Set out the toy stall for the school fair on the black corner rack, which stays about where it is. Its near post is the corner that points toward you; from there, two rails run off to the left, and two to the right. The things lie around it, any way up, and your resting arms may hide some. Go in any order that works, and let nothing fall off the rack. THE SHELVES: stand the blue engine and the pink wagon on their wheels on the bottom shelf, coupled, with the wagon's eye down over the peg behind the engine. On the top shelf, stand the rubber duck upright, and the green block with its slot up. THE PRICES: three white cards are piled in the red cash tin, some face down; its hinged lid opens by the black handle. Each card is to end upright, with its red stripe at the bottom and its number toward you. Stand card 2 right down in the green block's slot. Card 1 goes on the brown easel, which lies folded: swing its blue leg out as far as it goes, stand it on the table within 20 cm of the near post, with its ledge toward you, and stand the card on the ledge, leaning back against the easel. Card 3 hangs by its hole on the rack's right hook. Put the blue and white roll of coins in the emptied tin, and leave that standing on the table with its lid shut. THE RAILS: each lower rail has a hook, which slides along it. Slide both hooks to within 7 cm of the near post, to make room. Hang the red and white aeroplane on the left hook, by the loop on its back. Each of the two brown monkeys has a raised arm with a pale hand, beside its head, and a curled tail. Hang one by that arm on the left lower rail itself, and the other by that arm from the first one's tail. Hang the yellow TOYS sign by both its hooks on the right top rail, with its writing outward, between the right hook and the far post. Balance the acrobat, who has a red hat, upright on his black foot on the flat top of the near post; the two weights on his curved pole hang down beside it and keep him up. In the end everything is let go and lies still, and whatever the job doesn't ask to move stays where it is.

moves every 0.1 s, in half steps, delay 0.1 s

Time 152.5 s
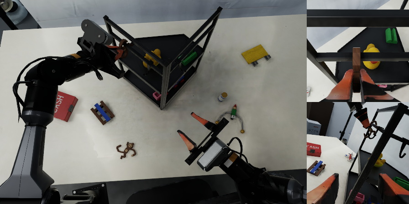C572 R526652286430511571563463568058 L480638338553560559574501432009

L503496503516498489493
L501496504516498489493
L501496504514498490493
L501496502514498490493
L501498502512498490493
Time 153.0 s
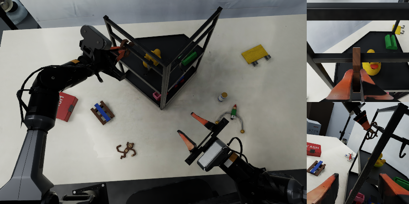C572 R526652286430511571563463568058 L481639338557551564574502432009

L501500502512498490493
L501500502510498491493
L501502502510498491493
L501502502510496491493
L500502500507496494493
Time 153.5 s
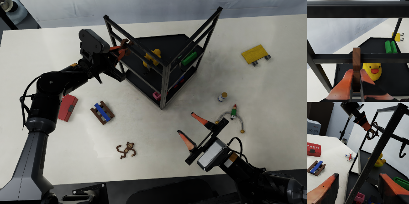C572 R526652286430511571563463568058 L481639339560543568574502433009

L498502499503496497493
L498502499
L497502497
L497502497
hold
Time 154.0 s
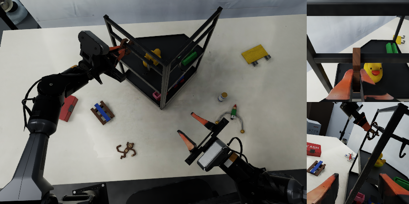C572 R526652286430511571563463568058 L481640339560541569575503434009

hold
hold
hold
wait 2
L500500500500502500520
L500500500500502500520
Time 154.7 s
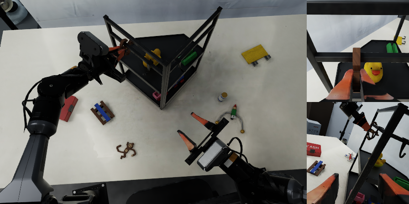C572 R526652286430511571563463568058 L481640339559541569575502434013

L500500500500502500514
hold
hold
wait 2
L496496493
L490492486
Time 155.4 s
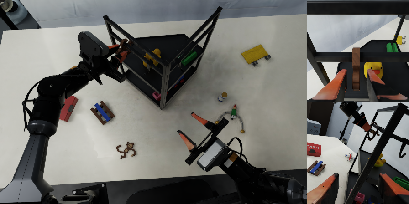C572 R526652286430511571563463568058 L481640339559541569575503434027

L480486477
L476482470
L482486474
L484488475
L485490477
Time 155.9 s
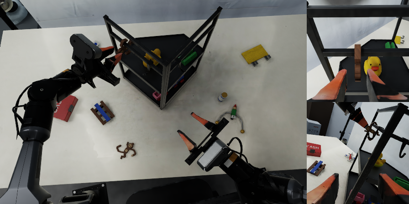C572 R526652286430511571563463568058 L477637335560540569575503434027

L485490477
L485492479
L488494481
L489494483
L489494483
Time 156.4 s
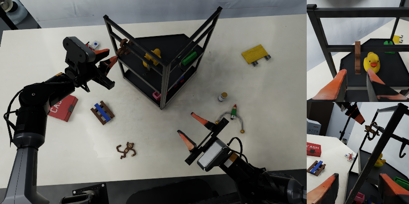C572 R526652286430511571563463568058 L474635332560540569575503434027

L490494482
L494496487
L497498490
L498500494
L499500496
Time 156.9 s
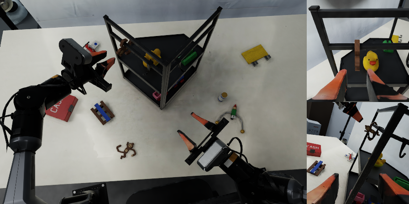C572 R526652286430511571563463568058 L473634330560540569575503434027

L499500496
L499500496
L499500496
hold
hold
hold
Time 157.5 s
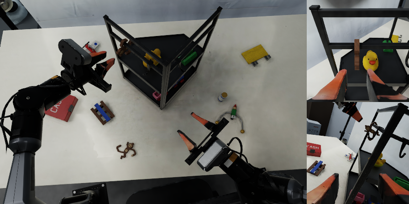C572 R526652286430511571563463568058 L472634330560541569575503434027

hold
L503524482493502511506
L508550464485506519506
L507548467487506519500
L511554461485510521509
L514560456484512524509
L514558456484512522500
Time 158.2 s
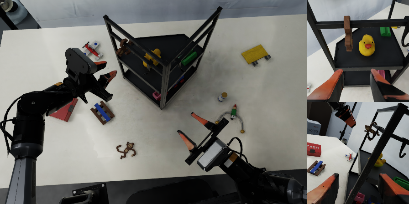C572 R526652286430511571563463568058 L473644323556554563572506431041

L513564452480512525508
L512568450480512525508
L511562453482510524500
L510564451482510524508
L510564449481512527508
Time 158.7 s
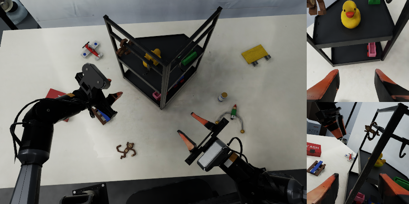C572 R526652286430511571563463568058 L475657312550571549565507424052

L509560453482512524500
L506562450482512524507
L505564446481512527506
L504560451482512524500
L503560449483512526507
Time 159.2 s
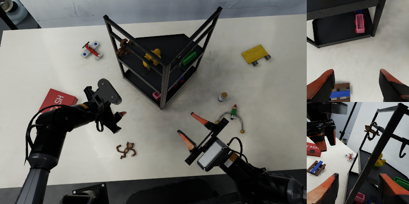C572 R526652286430511571563463568058 L475670301539585535557507418062

L503564447483512526507
L502558451482512524500
L502560449482512524506
L501562448481512527506
L500562450483512526500
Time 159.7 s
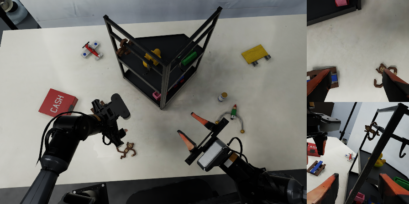C572 R526652286430511571563463568058 L476681290526594521549506413074

L498566446481512527506
L498564446481512527506
L497562449480512525500
L498544465486508517500
L498538471490508516505
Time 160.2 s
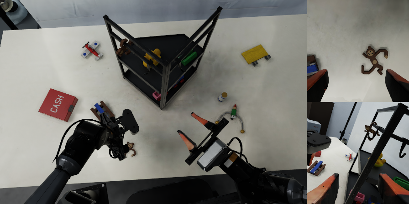C572 R526652286430511571563463568058 L475692280512599509542503410079

L498532473491508513505
L498532473489508514500
L499530477491508513500
L500526479493506511500
L501524481493506511500
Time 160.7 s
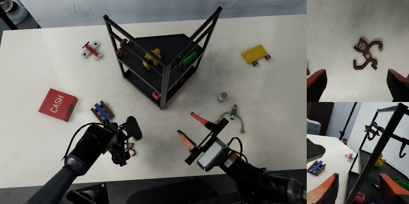C572 R526652286430511571563463568058 L474697275504600504539502408084

L499522484494506508500
L500520485494506508500
L500520485494506508500
L500518487494506508500
L500514492495504506500
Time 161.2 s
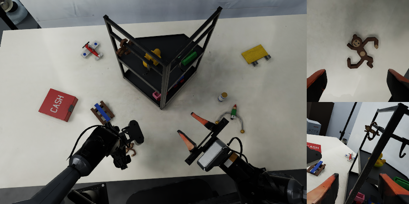C572 R526652286430511571563463568058 L474699273501600501538501407084

L500510494497504503500
L501508496
L501508498
L501508498
L499506498
L500504500
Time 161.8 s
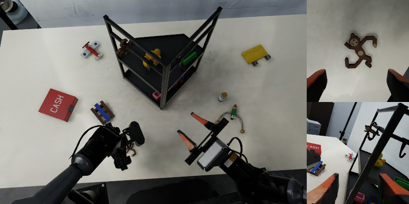C572 R526652286430511571563463568058 L474700272499600500537500407084

hold
hold
hold
hold
L502518499
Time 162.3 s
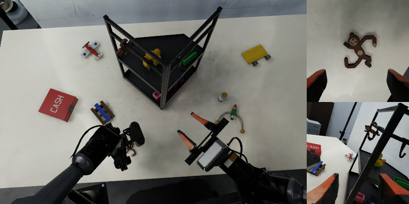C572 R526652286430511571563463568058 L474701272499600499537500407084

L501534498501500502500
L501546498
L500544500
L501532502
L503526503
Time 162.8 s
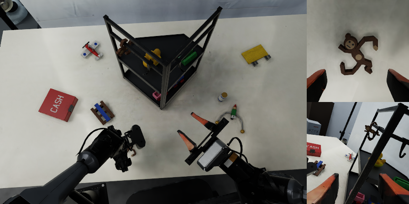C572 R526652286430511571563463568058 L473709271498600499535500406084

L503522503
L502522501
L501520502
L501512502
L501512502
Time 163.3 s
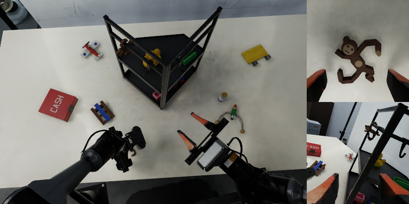C572 R526652286430511571563463568058 L474713271498600499535500406084

L501514502
L501516502
L501512502
L501506502
hold
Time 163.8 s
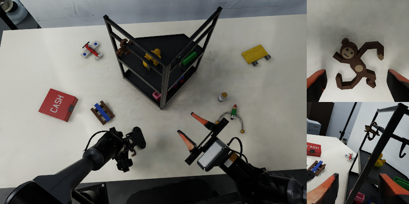C572 R526652286430511571563463568058 L474715271498600499535500406084

hold
hold
L500500500500498500462
L500500500500498500462
L500500500500500500476
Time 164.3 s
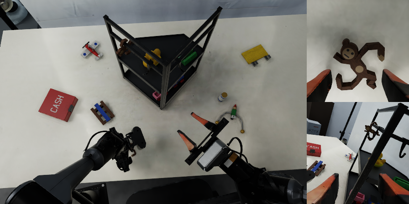C572 R526652286430511571563463568058 L474715271498600499536500407052

L500500500500500500494
L500500500500500500494
L500500500500500500494
L500500500500500500504
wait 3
L500484500
L500468500
L503440503502498499500
L505420509505498496500
L519432528516488489500
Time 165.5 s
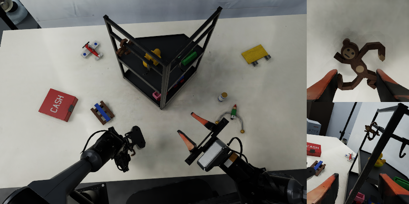C572 R526652286430511571563463568058 L473709271498600500537501407052

L528452544525480480500
L534466557532472474500
L538468566537468470500
L535470567536468468500
L531470568534468469500
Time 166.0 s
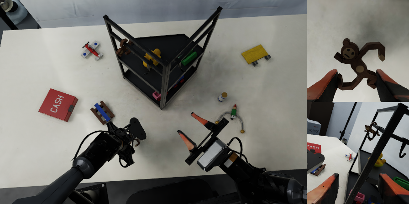C572 R526652286430511571563463568058 L479703281510598519553511416052

L527466569534470467500
L526462572535470464500
L524458572535470462500
L522456573532472461500
L520450573532472459500
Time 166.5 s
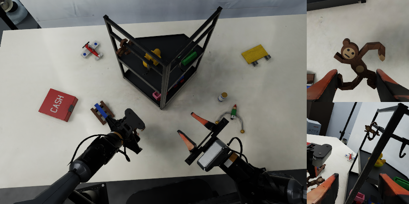C572 R526652286430511571563463568058 L484698293525587542570514430052

L517448572532474459500
L515446571529474456500
L511446572527476457500
L507446571524478455500
L504444570522482454500
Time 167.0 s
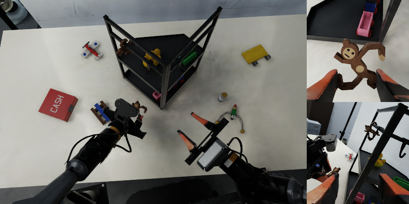C572 R526652286430511571563463568058 L487689307537569562584503446052

L501440566521484450500
L501436566519486451500
L497434566518488449500
L493430567518490449500
L488426564519492446500
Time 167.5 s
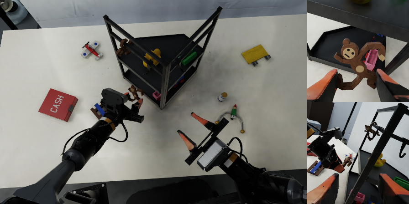C572 R526652286430511571563463568058 L486680319549548573587480455052

L485422563519492446500
L479422556517494447500
L476422551518494449500
L471426544519496451500
L469428536517496453500
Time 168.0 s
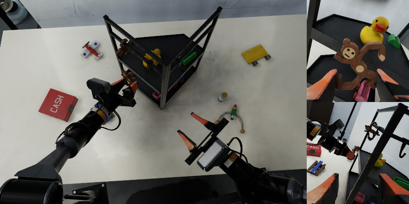C572 R526652286430511571563463568058 L482669329557523579577453457052

L468432533516498457500
L465434529516498457500
L475448522513498473500
L485464513510498484500
L492474509509498495500
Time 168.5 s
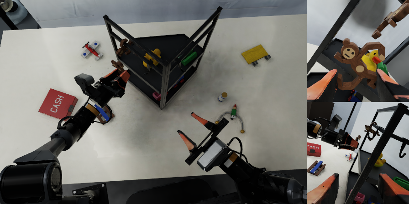C572 R526652286430511571563463568058 L477661333559505581565438456052

L494480508508498498500
L494482508506498498500
L492482509506498500500
L493484506506498500500
L495488504
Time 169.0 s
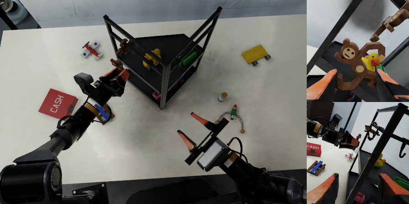C572 R526652286430511571563463568058 L477660334559503581564438455052

L497492503
L496494501
L498496501
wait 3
L504498505
L507498508
L508498512
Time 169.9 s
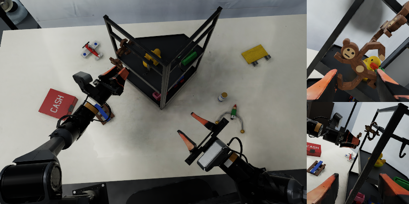C572 R526652286430511571563463568058 L476658335558501581565439454052

L510502514
L517506514497502503500
L517510514
L517512514
L517512514
